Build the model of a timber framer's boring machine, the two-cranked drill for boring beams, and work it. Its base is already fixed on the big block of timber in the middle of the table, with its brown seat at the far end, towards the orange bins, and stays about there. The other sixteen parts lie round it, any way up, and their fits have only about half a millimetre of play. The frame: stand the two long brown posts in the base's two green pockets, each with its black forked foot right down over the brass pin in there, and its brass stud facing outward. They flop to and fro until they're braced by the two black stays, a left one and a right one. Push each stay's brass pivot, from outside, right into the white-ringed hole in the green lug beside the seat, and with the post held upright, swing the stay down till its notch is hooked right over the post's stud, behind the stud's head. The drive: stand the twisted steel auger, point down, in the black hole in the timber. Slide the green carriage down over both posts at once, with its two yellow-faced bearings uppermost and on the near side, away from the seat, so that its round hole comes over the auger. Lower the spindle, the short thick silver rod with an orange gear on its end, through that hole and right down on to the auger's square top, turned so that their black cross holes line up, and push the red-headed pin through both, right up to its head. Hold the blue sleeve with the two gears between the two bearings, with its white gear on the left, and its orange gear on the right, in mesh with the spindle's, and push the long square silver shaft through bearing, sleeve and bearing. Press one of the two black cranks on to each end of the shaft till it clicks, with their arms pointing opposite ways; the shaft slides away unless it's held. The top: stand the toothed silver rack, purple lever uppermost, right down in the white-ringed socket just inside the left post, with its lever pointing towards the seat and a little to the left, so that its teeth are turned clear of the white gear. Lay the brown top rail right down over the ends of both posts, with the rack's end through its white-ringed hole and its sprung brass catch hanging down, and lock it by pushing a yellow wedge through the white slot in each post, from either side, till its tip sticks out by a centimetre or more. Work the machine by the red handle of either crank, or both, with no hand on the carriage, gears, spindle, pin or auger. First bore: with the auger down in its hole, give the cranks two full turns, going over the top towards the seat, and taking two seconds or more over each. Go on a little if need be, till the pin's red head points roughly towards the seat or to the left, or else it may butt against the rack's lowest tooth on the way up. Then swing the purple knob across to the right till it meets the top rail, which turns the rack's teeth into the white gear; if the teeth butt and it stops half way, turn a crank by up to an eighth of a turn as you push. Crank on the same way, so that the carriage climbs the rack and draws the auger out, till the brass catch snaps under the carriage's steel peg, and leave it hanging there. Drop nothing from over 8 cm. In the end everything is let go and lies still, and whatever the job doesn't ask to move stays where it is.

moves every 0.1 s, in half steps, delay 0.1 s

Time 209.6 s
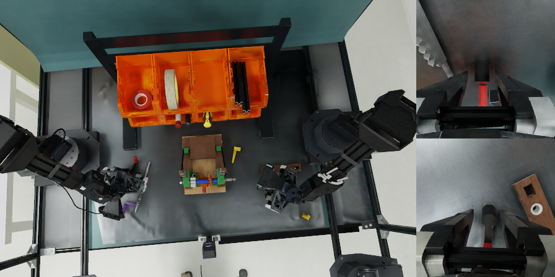C576 R553757273468593515541499591034 L432758284509591540403500523034

hold
R500500500500502500465 L498500502500500500466
R500500500500500500465 L500500500500500500466
R500500500500500500480 L500500500500500500480
R500500502500500500482 L500500500500500500483
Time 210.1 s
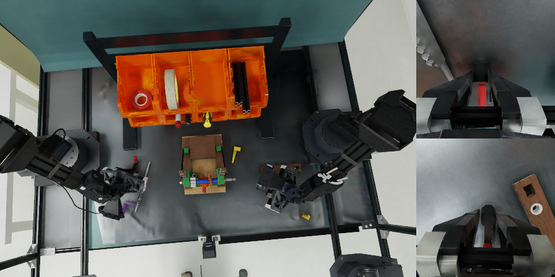C576 R553757273468593515541499591018 L431758284509591540403500523017

R500500502500500500482 L500498500500500500483
R500500500500500500482 L500500500500500500483
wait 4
R496468496498500502490 L504472496498500498490
R491434489496498504490 L511444491498500496490
R491436479474500504490 L520436499509488487490
R492456469454504503490 L531444510521476479490
R486468465435506508490 L543454513532470466490
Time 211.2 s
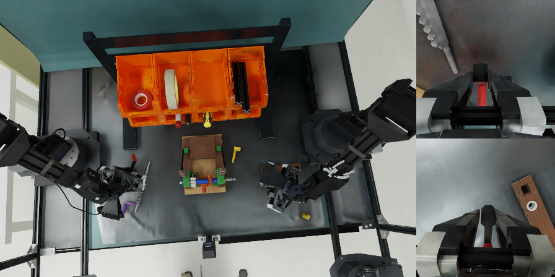C576 R553750271467594508541507591018 L432751286510589544401502517017

R480468463427508513490 L553458516539468459490
R466452466424512525490 L559460510537470450490
R456438473426516533490 L564460506536474444490
R452430473427520537490 L568456497532480438490
R452428471429522537490 L569454489529484434490
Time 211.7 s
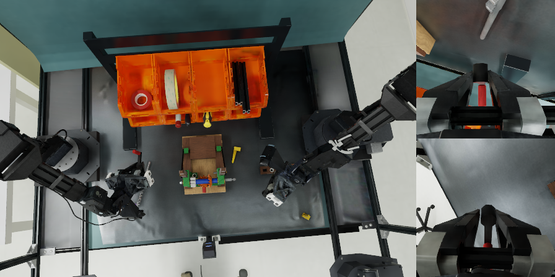C576 R547742266453581464544557570018 L443743290522567571407535496017

R455442457432528533490 L565452480523490431490
R457454447434532528490 L566452472521494429490
R454468465442542528490 L563450462515498427490
R453474487450548533490 L561450456511502425490
R454474527465556542490 L558450450507508424490
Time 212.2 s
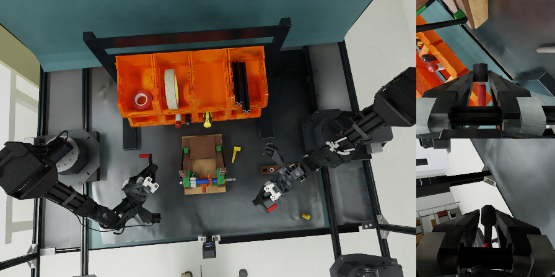C576 R537732259426545449540589521018 L456734287543536582438579498017

R458474557477560547490 L554452444503512424490
R473468578493560550490 L548454439499516426490
R486464589504558552490 L546456435497518430490
R473470570509542541490 L557464454496514448490
R457478549510528527490 L572472473496510464490
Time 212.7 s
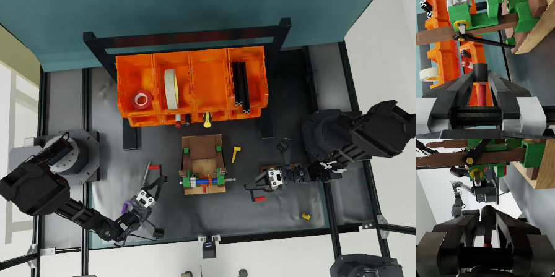C576 R530727271402510482511599496018 L466727276562507578487599502017

R462486528507516515490 L553480488497504480490
R479490513505508508490 L528482498497500488490
R494492498504502506490 L510484497497500492490
R496492494 L506486494499502492490
R498492496 L507486492499502492490
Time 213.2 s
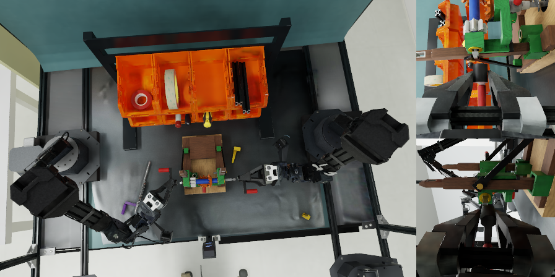C576 R525725277400503493503600499018 L473725275565502576496600501017

R498492494 L506486494498500494490
R498496496 L504488496
R500498496 L502492498
L500496498
hold
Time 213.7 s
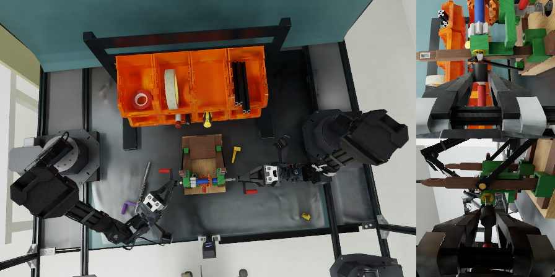C576 R524725277400501493501600500018 L474724274565500576498600501017

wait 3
R498498500 L502498502
R496498500
R496500500498498498490 L504498500498500498490
R494500500 L506498500
R494500502 L506498500
R494496504 L508500503
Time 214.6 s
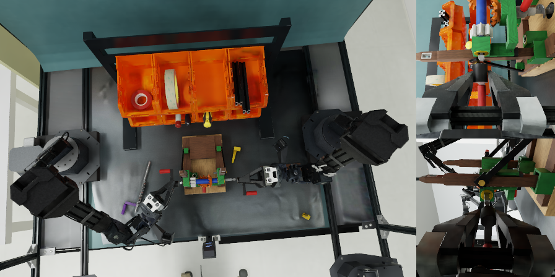C576 R524725276400502491502600500018 L474724274565500576499600500017

R494496504 L508500505498500500490
R492496503496502500490 L508502505
R492496505 L508502505
R492496503 L508500503
R492496505494502500490 L508500503498502500490
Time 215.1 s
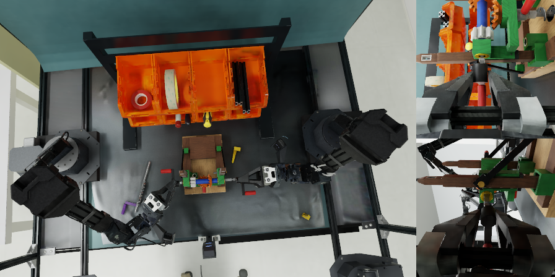C576 R523725276400502492502600500018 L475724274565500576500600499017

R492496501 L506502504
R492496501 L508500505
R492494503 L508500503
R492496501494498498490 L506500502
R492496501 L508500503498500500490
